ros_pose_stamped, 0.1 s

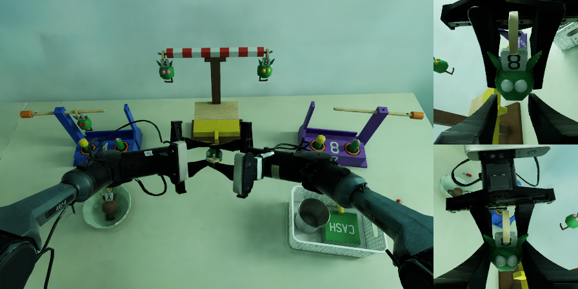R 355 -2 221, 36 88 -32, 73 -5 68, 36. L 376 21 201, 37 -86 -35, -71 -2 -71, 38. Camera 16 -12 766, 56 1 -83, 0 -100 -2
right_pose: {position: {x: 0.3552, y: -0.0019, z: 0.2206}, orientation: {x: -0.445, y: -0.680, z: -0.572, w: 0.112}}
right_gripper: {position: 0.0358}
left_pose: {position: {x: 0.3757, y: 0.0213, z: 0.2010}, orientation: {x: 0.437, y: -0.695, z: 0.564, w: 0.088}}
left_gripper: {position: 0.0382}

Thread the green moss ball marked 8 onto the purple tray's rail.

right_pose: {position: {x: 0.3551, y: -0.0019, z: 0.2207}, orientation: {x: -0.445, y: -0.679, z: -0.572, w: 0.113}}
right_gripper: {position: 0.0294}
left_pose: {position: {x: 0.3671, y: 0.0323, z: 0.2050}, orientation: {x: 0.437, y: -0.698, z: 0.561, w: 0.087}}
left_gripper: {position: 0.0383}
